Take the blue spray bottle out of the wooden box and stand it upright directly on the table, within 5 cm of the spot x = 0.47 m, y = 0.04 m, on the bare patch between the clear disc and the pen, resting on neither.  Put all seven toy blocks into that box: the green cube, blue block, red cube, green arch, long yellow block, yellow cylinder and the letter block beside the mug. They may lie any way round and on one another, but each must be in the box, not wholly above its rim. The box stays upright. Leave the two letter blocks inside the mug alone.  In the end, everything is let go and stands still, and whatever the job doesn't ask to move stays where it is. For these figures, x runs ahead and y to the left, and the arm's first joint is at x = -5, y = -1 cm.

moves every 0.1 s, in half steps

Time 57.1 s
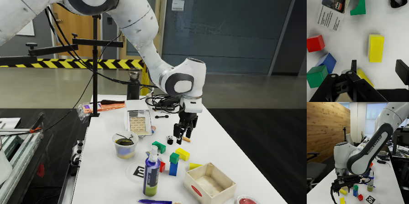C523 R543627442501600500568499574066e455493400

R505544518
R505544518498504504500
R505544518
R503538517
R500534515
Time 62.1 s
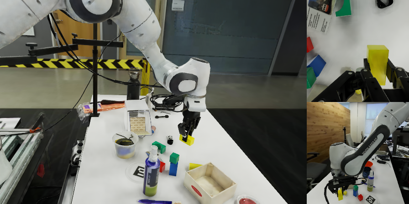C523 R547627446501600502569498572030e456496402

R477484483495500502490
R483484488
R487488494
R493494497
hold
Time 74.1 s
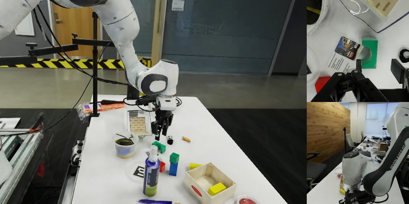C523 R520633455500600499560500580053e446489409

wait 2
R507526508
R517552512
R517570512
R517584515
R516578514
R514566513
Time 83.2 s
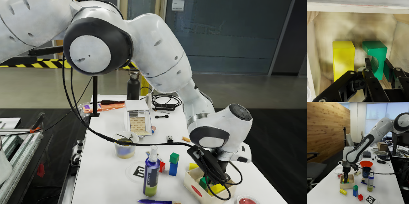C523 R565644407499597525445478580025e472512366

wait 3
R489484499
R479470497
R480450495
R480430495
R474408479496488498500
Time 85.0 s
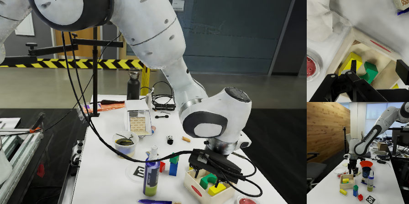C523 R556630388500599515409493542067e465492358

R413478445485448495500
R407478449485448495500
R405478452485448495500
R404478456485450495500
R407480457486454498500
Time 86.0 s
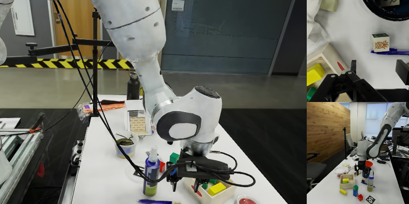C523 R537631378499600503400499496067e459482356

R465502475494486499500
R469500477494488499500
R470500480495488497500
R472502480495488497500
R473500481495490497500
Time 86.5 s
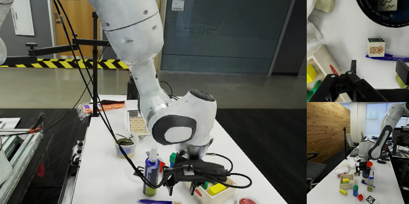C523 R534633377499600502400500490067e459482355

R479496484494494499500
R483494485496496500500
R483492488
R483492488
R483492488
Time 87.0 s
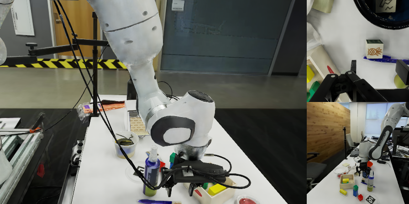C523 R533634376499600501401499489067e459482355

R485492489
R489490491
R494488495
R496490498
R498494499
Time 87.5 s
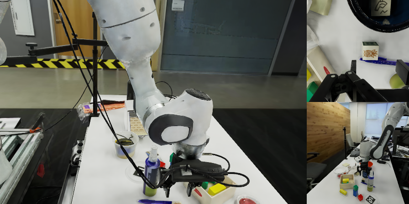C523 R531633375499600500401499487067e458481355

hold
hold
R502504501
R502504501
R502504501
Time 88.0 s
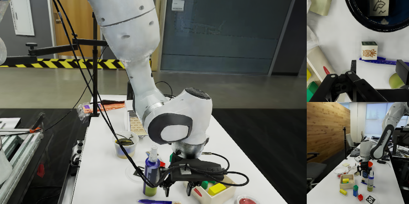C523 R531632375499600500401499488067e457480355

R502504501
R502504501
R502504501
R502504501
R512530503
R522556504
R522572504
R522580504
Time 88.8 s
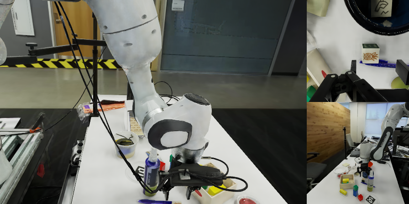C523 R531636374499600500401499488067e459483355

R517570506
R513556506
R514534504
R516520503
R516510503
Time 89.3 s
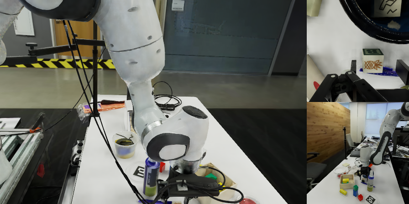C523 R531645375499600501401499488067e463489355

R516506503
R514508502496500498460
R514510502496500498460
R512510503498500499460
R507510503500500500460
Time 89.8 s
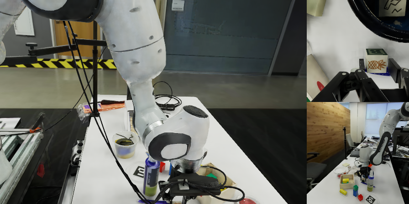C523 R532645375500600500401500488039e464490356

R506508501500500500460
R505506498500500500467
R492490498500500500470
R479474497500500500470
R481438498500500500470
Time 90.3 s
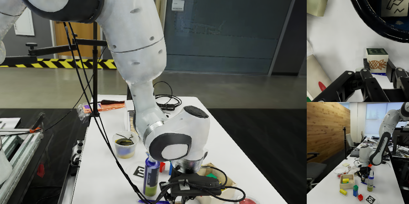C523 R533645375500600500401500488030e464490356

R481402498
R485370500
R483352499
R475382497
R467420496501500507490
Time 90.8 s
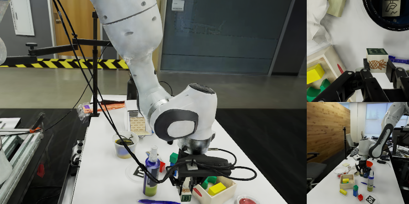C523 R537629375503600499401503489030e457480356

R460458497501498507490
R459482499503498508490
R462488500503498508490
R469486501504498506490
R476482500502498505490
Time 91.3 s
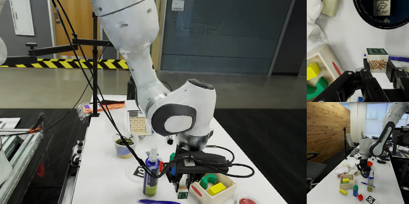C523 R534626375501600499401501490030e455477356

R483482499
R492486498
R496492500
hold
R502504501
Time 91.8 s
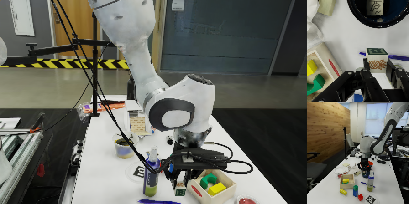C523 R531623375500600500401500489030e453475356

R504506500
R504504500
R504504500
R504504500
R504504500
R504504500
R504504500
R517500512504516502490
R529496524505530503490
R539492535506544505490
R545492545506550507490
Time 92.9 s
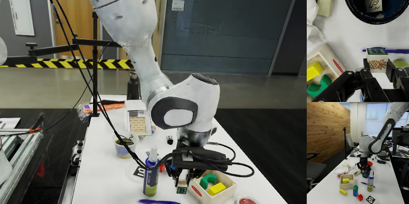C523 R534622377498600503400498502030e453475356

R547494550507554508490
R549496551507554510490
R550496549507556510490
R551498547504556511490
R551498547504556511490
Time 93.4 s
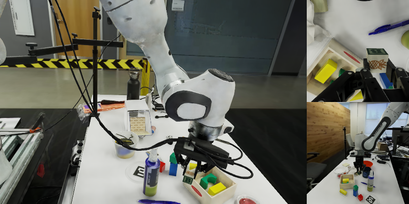C523 R541619385495599509406492533030e456478358

R553498547503556512490
R554498545502556514490
R555498543502556514490
R556502541500556513490
R556506541500556515490
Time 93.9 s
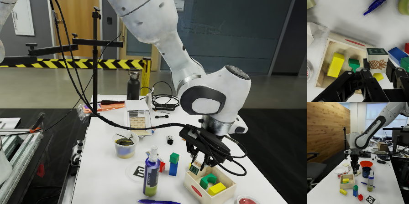C523 R548616393491598516422483561030e460483361

R554518540500556515490
R555530543499556517490
R545562532498544514490
R536588523498532510490
R528604515497524507490
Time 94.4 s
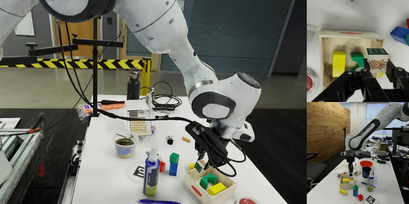C523 R554622399487597520442476578030e465491364

R523586508496516505490
R521578503495512502490
R519566502495510497490
R517560501495508497490
R514554502495508497490
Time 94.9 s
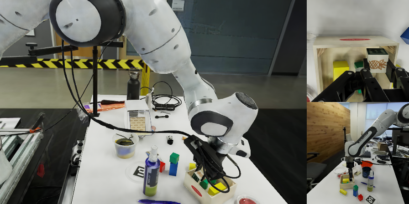C523 R554635399486597521445475580030e469500365

R513548501495506497490
R513544501495506497490
R513538500495506497490
R513536500495506497490
R513532500495506497490
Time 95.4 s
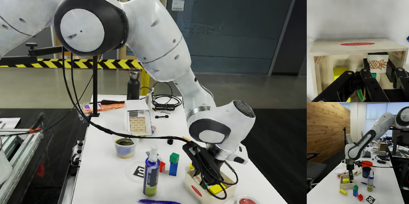C523 R554640399485597521446474580030e470504365

R513526500495504496490
R513522500495504496490
R513516500495504497490
R513514501495504497490
R513518501495504497490
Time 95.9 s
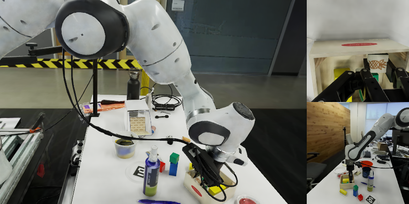C523 R554641399486597521446474580030e471505365

R511524501495504497490
R509522500495504497514
R509518500495504497509
R509514500496504498509
R509510500496504498500
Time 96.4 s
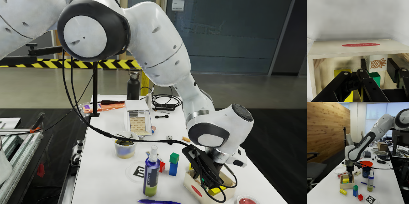C523 R554643399486597521446475580039e471507366

R509510500496504498500
R507510499496504498500
R507508499
R504506500
R503504499
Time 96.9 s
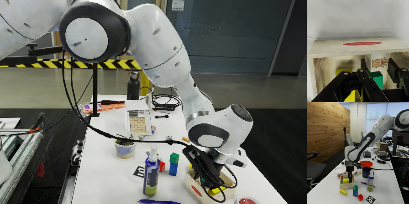C523 R555644400487597520447476581039e471507367

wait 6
R488486497
R478472494
R480450495
R480430495
R478394501498498499500
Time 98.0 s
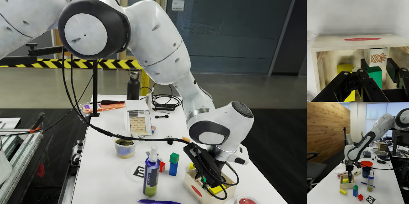C523 R557640400489597519447478582039e470504367

R472368505497494501500
R442366522493482497518
R415376536490472493518
R392404547486462492515
R383428550483458488506
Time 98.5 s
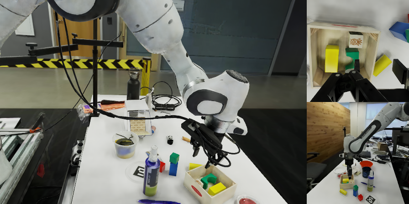C523 R554622405492598515439483577058e464491369

R402454532486466492500
R410464525488468492500
R421468514488470492500
R430470510489472491500
R441472504490478493500
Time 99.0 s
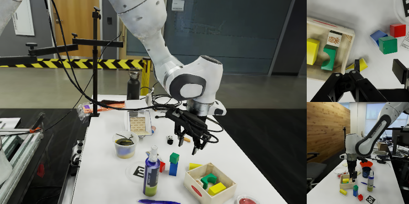C523 R541617415496600506424493564057e457480375

R447482500492480494500
R453492498494482495500
R458498496494484495500
R462500496493486497500
R464498497495486497500
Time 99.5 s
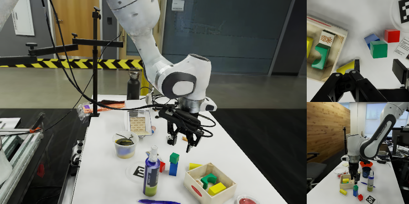C523 R536618417498600503418497558057e454478377

R468496498495488497500
R468496498495488497500
R469496497495488496500
R474494495497492497500
R477490492496494498500
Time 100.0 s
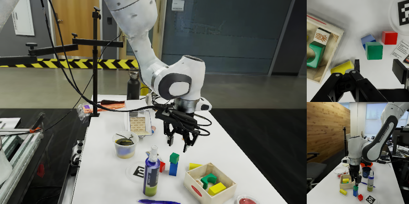C523 R534620419499600501416499554057e454478379

R479486488
R482486487
R482484487
R482484487
R483486490
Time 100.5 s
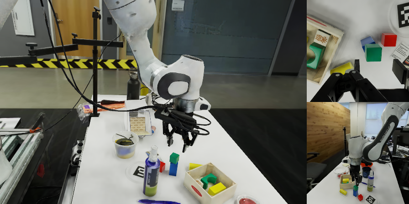C523 R533619418499600500415500553057e453477379

R487488494
R493494497
hold
hold
R504504502
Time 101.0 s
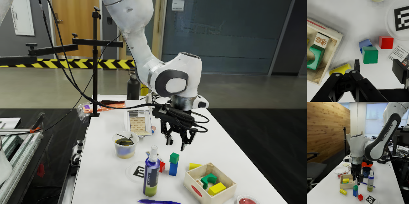C523 R531618417500600499415500552057e451475379

R504504502
R504504502
R504504502
R504504502
R504504502
R504504502
R504504502
R513530506
R522556510
R522572510
R522578510
R515566507
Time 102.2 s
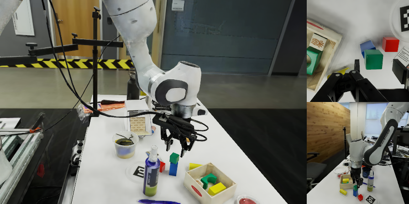C523 R532625417500600500415500552057e455480380

R509548504
R509528504
R511512505
R511502505
R511500505
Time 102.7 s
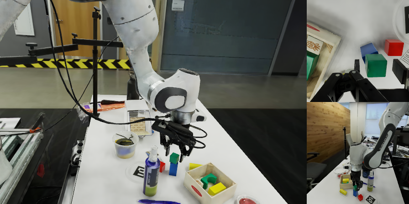C523 R532631417500600500414500552057e458483381

R509502504500500500460
R509504504500500500460
R507504503500500500460
R505506503500500500460
R490488498500500500466
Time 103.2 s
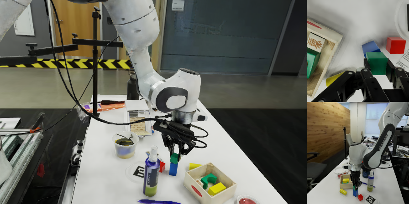C523 R533631418500600500414500552029e458484381

R477472492500500500471
R479452493499500502471
R481430493499500502471
R479434493
R475446493
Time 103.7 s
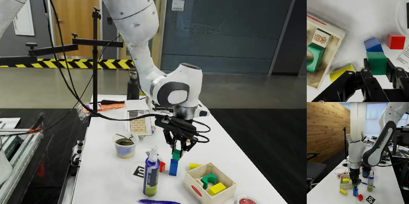C523 R535626418501600500414501551029e456481380

R468464492
R467478491
R473484492
R483488494
R493492497
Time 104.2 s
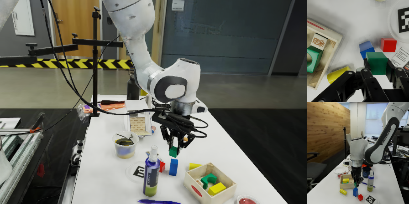C523 R531622417500600499414500551029e453478379

R498496499
hold
R503502503
R503504503
R503504503
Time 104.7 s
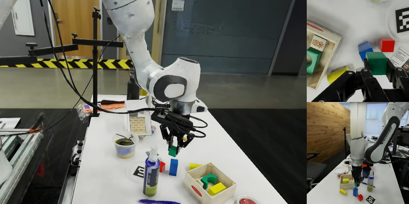C523 R530622417499600500415500552029e453477379

R504504502
R504504502
R504504502
R504504502
R504504502
R525502485501512498490
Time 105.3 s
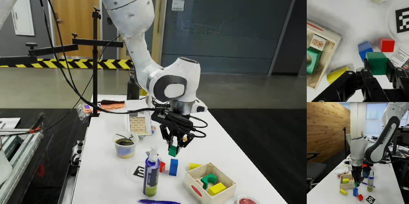C523 R530622417499600500415499552029e453477379

R545500470500524500490
R570498453500536500490
R585498444498544499490
R569504459498536499490
R570508462498538499490
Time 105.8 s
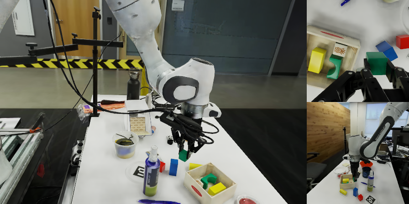C523 R540619408500600501425499566029e455479377

R574510463497542501490
R563510472497536501490
R568526467497536501490
R569542465497536501490
R562548469497532501490
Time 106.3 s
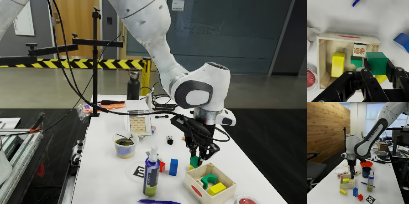C523 R550621401499600500440499580029e459484376

R548560478498524499490
R531562490498516499490
R520560496498512499490
R517552501498510499490
R520544500499510497490
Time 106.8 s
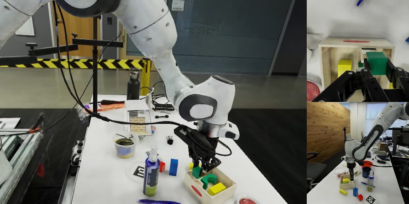C523 R552630399497600500444498583029e463491376

R520538500500508496490
R521532498498508495490
R519530498498508495490
R519526498498508495490
R518522499498508495490
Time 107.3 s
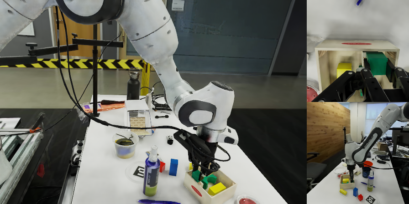C523 R552634399497600501445498583029e465494376

R518516499498508495490
R518512499498506495490
R518510499498506495490
R518516499498506495490
R513520500497506497490
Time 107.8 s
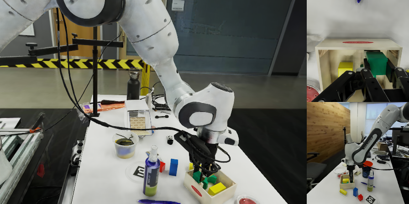C523 R553635399498600501446498584029e465495376

R509518500497504497514
R506514501497502497509
R506508501496502498509
R506504501
R506502501
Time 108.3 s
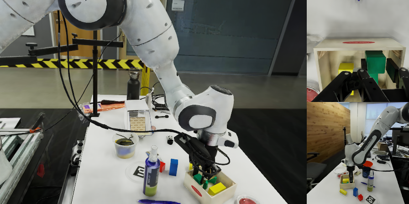C523 R554637399499600501448499585038e466496376

R504502500
hold
hold
hold
R500500496
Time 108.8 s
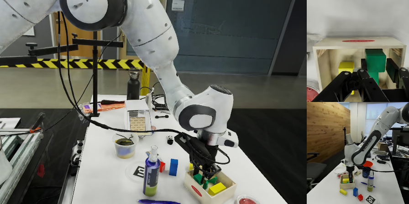C523 R554637399499600500448500586038e466497377

R498500495
R497498497
hold
hold
hold
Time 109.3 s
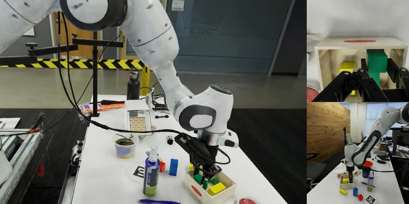C523 R555637399499600499448500585038e466497377

R487484499
R478470496
R471442506502510501500
R466412517502520501500
R449410529502532501521
R435420541502538501521
R421442543501544503518
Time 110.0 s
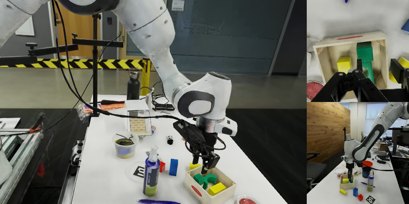C523 R553628402501600499459501591050e462490378

R416462543501546503508
R418472539502548501500
R423474539503550499500
R429476536503548497500
R435476532503544497500
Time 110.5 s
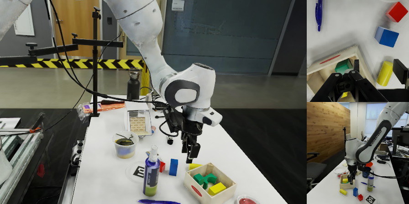C523 R541624412499600498489502599059e456483385

R445478523505536498500
R455488517505530498500
R465496510505524498500
R468502507505518498500
R473506507503516497500
